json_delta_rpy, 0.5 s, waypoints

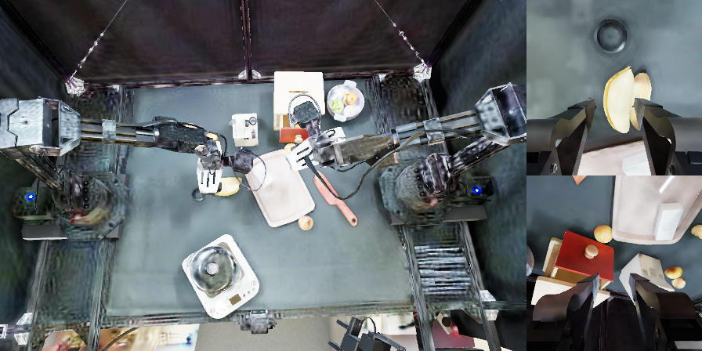R 84 -134 168, 47 24 -85, -45 89 0, 31. L 36 110 65, -13 -6 -99, 99 -3 -13, 35. Camera -284 -14 951, 36 -1 -93, -5 -100 0

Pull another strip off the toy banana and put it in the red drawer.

{"right": {"position": {"x": 0.0, "y": -0.1, "z": -0.1}, "rotation": {"roll": -0.1, "pitch": 0.1, "yaw": -0.1}}, "left": {"position": {"x": 5.1, "y": -26.4, "z": -40.0}, "rotation": {"roll": 9.3, "pitch": 9.6, "yaw": -2.9}, "grip": 0.60}}
